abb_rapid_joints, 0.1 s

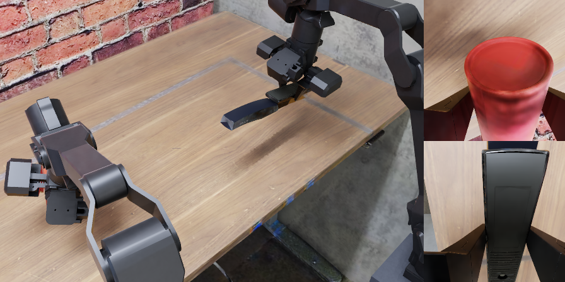R joints -15 117 110 -75 -2 -104, 412 -354 145, 14 -1 -99, 99 0 14, 33. L joints -12 131 107 -33 -2 -155, 565 136 79, 56 -8 -83, 51 81 27, 55. Camera -78 359 724, 55 -53 -65, -69 -72 0
T_ROB_R: MoveAbsJ [-14.7,117.3,110.2,-75.1,-1.5,-104.3], vmax, fine, tool0;
T_ROB_R: g_MoveTo 33.2;
T_ROB_L: MoveAbsJ [-12.1,130.7,107.4,-32.6,-2.3,-154.9], vmax, fine, tool0;
T_ROB_L: g_MoveTo 54.6;

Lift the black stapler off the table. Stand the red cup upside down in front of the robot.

T_ROB_R: MoveAbsJ [-13.8,115.5,108.4,-74.8,-2.5,-101.0], vmax, fine, tool0;
T_ROB_R: g_MoveTo 0.0;
T_ROB_L: MoveAbsJ [-13.0,128.2,103.1,-28.8,-2.4,-145.5], vmax, fine, tool0;
T_ROB_L: g_MoveTo 14.2;
